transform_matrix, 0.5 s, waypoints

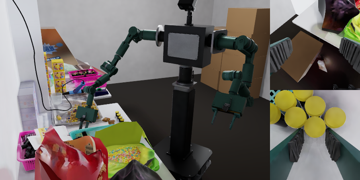R 676 -436 36, 48 10 -87, 19 -98 0, 37. L 550 478 322, 73 1 -68, 1 -100 0, 80. Base. Camera 1697 789 909, -75 -56 -34, -60 80 0
right matrix: 0.856 0.186 0.482 0.676 0.159 -0.983 0.095 -0.436 0.491 -0.005 -0.871 0.036; gripper: 0.037
left matrix: 0.680 0.012 0.733 0.550 0.007 -1.000 0.011 0.478 0.734 -0.002 -0.680 0.322; gripper: 0.080
base: 0.000 0.000 0.000

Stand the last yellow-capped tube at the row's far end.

right matrix: 0.850 0.187 0.492 0.676 0.160 -0.982 0.098 -0.437 0.501 -0.005 -0.865 0.036; gripper: 0.025
left matrix: 0.679 0.013 0.734 0.550 0.010 -1.000 0.008 0.479 0.734 0.001 -0.679 0.322
